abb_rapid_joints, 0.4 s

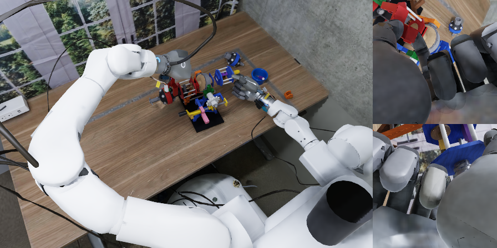R joints -80 -13 15 -108 46 -6 20, 507 -266 194, 50 78 37, -75 17 64, 67, tips -67 -116 238, -68 -200 238, -24 -130 145, -1 -129 144, 15 -131 138. L joints -62 45 112 -100 50 -43 13, 525 0 346, 59 -1 -81, 0 -100 1, 12, tips -51 158 218, -52 178 219, -26 152 124, -7 162 127, 13 158 114. Camera -15 290 1093, 42 -27 -87, -54 -84 0
T_ROB_R: MoveAbsJ [-80.2,-13.2,14.6,-107.8,46.0,-6.4,19.6], vmax, fine, tool0;
T_ROB_R: g_MoveTo 67.0;
T_ROB_R: Set_thumb [-67.3,-116.4,238.1];
T_ROB_R: Set_index [-67.6,-199.8,238.0];
T_ROB_R: Set_middle [-24.3,-130.2,144.8];
T_ROB_R: Set_ring [-1.3,-129.1,144.3];
T_ROB_R: Set_little [15.1,-131.5,138.4];
T_ROB_L: MoveAbsJ [-62.4,44.8,112.3,-100.2,49.9,-43.0,12.7], vmax, fine, tool0;
T_ROB_L: g_MoveTo 11.8;
T_ROB_L: Set_thumb [-51.1,157.8,218.3];
T_ROB_L: Set_index [-51.9,178.0,218.6];
T_ROB_L: Set_middle [-25.7,152.1,124.4];
T_ROB_L: Set_ring [-7.4,162.0,127.1];
T_ROB_L: Set_little [13.5,157.7,113.7];

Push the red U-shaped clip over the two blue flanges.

T_ROB_R: g_MoveTo 24.9;
T_ROB_R: Set_thumb [-67.5,-116.1,238.1];
T_ROB_R: Set_index [-67.4,-199.3,238.0];
T_ROB_R: Set_ring [-1.3,-129.1,144.4];
T_ROB_L: MoveAbsJ [-61.9,36.5,110.1,-95.5,47.4,-42.5,12.5], vmax, fine, tool0;
T_ROB_L: g_MoveTo 0.0;
T_ROB_L: Set_thumb [-51.0,157.9,218.2];
T_ROB_L: Set_index [-51.8,177.8,218.5];
